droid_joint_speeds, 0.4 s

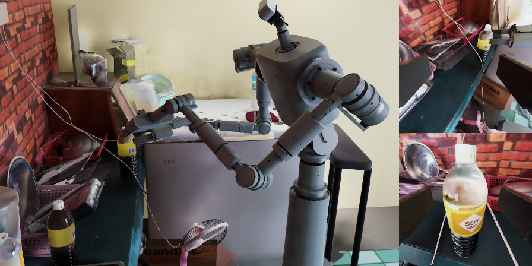R joints 103 -75 -64 -94 78 28 -63, 601 -544 205, 98 2 -20, 2 -100 0, 88. L joints -152 -103 145 -86 -34 59 6, 643 -185 366, 28 -81 -52, -95 -32 0, 88. Base. Head -29 49. Camera 872 1390 930, -28 -90 -34, -96 30 0

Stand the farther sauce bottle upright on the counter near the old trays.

[-0.08, 0.00, 0.08, -0.18, -0.12, 0.07, 0.19, 0.01, 0.00, 0.00, 0.00, 0.00, 0.00, 0.00, 0.00, 0.00, 0.000, 0.000, 0.000, 0.00, 0.00]
